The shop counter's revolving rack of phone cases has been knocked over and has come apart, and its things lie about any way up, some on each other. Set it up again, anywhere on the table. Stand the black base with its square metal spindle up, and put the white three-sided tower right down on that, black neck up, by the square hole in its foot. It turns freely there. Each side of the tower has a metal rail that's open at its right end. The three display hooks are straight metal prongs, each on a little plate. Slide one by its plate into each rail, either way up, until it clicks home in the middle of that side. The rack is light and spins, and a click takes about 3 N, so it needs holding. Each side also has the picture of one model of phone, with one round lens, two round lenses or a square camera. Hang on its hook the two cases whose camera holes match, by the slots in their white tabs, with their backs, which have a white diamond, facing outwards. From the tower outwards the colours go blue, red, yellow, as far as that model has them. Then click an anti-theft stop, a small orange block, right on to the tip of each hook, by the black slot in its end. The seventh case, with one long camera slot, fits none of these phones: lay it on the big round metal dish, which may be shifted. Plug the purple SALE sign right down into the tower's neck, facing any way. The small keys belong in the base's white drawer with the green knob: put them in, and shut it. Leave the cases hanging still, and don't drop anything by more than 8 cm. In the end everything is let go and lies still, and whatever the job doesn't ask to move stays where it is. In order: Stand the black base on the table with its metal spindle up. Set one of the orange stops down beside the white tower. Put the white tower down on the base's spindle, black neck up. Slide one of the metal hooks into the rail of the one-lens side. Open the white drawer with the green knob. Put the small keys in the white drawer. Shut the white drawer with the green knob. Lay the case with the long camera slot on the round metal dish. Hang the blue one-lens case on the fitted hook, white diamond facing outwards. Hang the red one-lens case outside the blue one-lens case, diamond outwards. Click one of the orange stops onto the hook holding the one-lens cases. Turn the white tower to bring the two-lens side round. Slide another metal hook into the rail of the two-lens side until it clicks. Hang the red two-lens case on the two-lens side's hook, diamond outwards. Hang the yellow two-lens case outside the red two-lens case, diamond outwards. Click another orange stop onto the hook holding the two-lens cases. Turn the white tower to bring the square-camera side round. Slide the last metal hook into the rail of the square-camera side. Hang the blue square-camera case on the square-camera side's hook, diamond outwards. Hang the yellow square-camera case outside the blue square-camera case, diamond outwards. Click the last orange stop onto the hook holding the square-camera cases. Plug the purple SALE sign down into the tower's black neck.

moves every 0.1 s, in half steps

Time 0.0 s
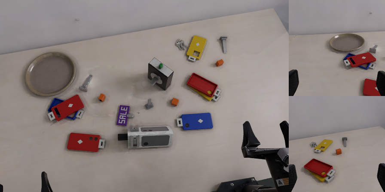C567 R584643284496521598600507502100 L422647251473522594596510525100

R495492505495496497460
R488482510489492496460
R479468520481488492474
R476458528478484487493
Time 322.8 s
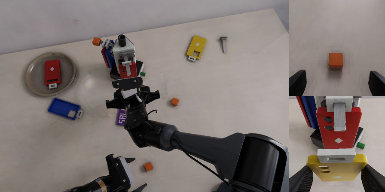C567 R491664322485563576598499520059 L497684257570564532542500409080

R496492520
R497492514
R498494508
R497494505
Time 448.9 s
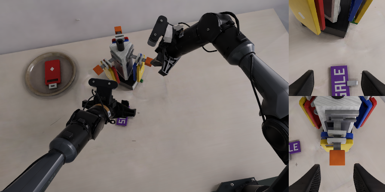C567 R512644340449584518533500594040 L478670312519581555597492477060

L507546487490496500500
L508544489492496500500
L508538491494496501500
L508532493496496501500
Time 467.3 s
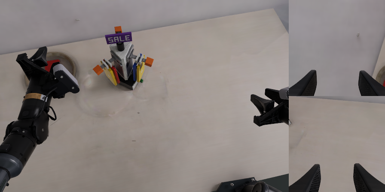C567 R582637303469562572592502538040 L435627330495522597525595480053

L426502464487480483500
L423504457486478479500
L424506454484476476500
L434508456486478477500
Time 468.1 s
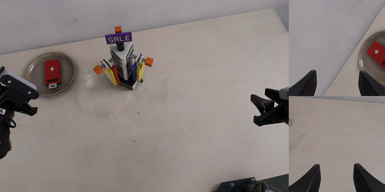C567 R582637303469562572592502538040 L412628315479540589553581476053

L456514436488480471500
L464512446489484473500
L469514441490484469500
L473516431489484465500
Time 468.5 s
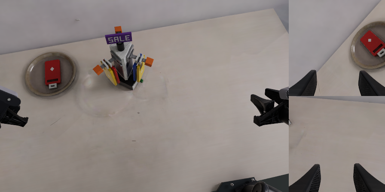C567 R582637303469562572592502538040 L405630305477548584569570479053

L483514445491488474500
L490516441492488470500
L492518431491486465500
L499520418493484456500
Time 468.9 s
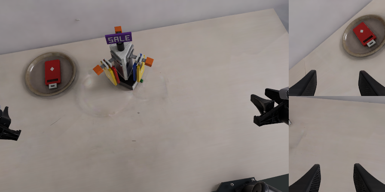C567 R582637303469562572592502538040 L402632294479556580582555483053

L509518416494486452500
L525518421496488450500
L534518423496490450500
L541516433500492453500
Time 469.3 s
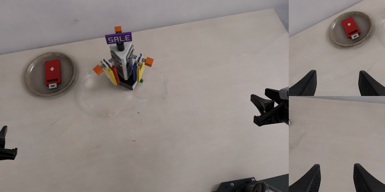C567 R582637303469562572592502538040 L405634281488562578595531490053

L542514443501494457500
L540510455501496465500
L528506473501498478500
L525504479502498482500
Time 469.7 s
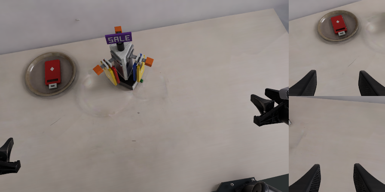C567 R582637303469562572592502538040 L410635274496563578599514494053

L524504481502498482500
L524504483502498482500
L524504484501500484500
L521504486501500486500
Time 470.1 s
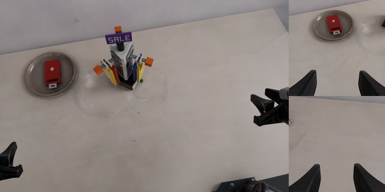C567 R582637303469562572592502538040 L413636271499562578600506496053

L519504486503500486500
L519504488503500486500
L519504490502502488500
L516502493502502492500
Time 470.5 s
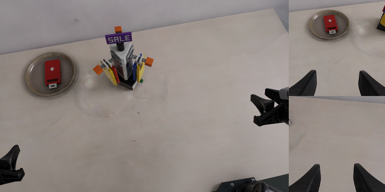C567 R582637303469562572592502538040 L415636269502561579600500498053

L511502496
L509500498
L506502499
L506502499
L506502499
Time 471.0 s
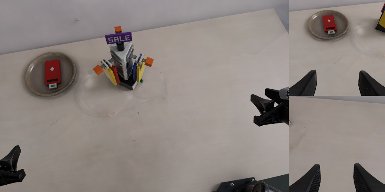C567 R582637303469562572592502538040 L415636269503561579600499498053

L506500499
hold
hold
hold
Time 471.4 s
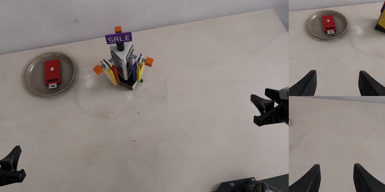C567 R582637303469562572592502538040 L415636269503561580600499497053

hold
hold
hold
hold
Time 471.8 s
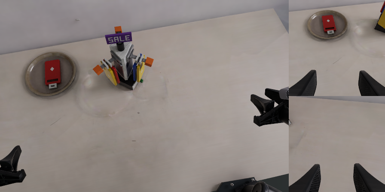C567 R582637303469562572592502538040 L415636269503561580600499497053

hold
hold
hold
hold
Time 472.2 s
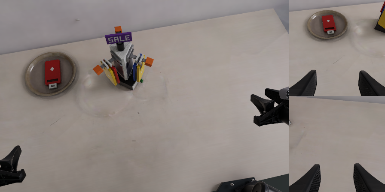C567 R582637303469562572592502538040 L415636269503561580600499497053

hold
hold
hold
hold
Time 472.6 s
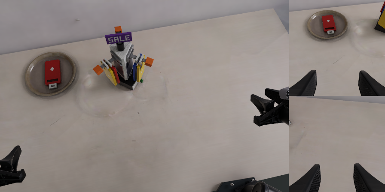C567 R582637303469562572592502538040 L415636269503561580600499497053

done
